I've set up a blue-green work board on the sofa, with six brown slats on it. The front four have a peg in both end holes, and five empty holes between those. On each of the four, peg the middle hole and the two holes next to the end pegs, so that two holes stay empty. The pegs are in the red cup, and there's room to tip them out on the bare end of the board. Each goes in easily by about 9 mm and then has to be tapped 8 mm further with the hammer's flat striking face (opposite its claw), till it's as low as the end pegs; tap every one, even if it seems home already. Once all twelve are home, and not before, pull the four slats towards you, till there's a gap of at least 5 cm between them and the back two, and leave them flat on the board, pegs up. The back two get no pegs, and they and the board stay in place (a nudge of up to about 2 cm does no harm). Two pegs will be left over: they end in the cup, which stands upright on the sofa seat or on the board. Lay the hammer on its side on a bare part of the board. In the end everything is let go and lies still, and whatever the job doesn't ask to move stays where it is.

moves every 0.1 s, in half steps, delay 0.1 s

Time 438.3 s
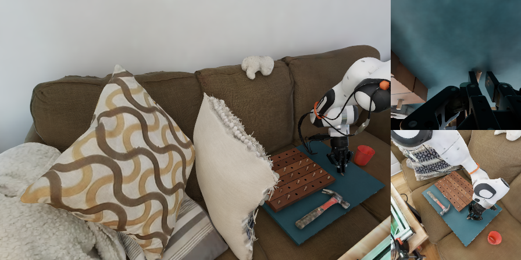C537 R689709454514582444597500525018e649571412

R496504501
R496504501
R496504501
R496504501
R496504501
R496504501
R496504501
R496504501
R496500501
R496498501
R496498501
R496498501
R496498501
R496498501
R496498501
R496498501
R496498501
R496498501
R496498501
R496498501
R496498501
R496498501
R496498501
R496498501
hold
R498498500502500500482
R500498502502500500482
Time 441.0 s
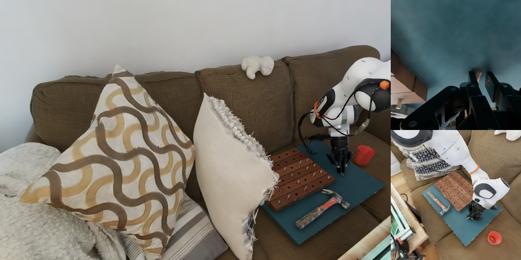C537 R689709455514582444597501525015e649571412

R500498500502500500485
hold
hold
hold
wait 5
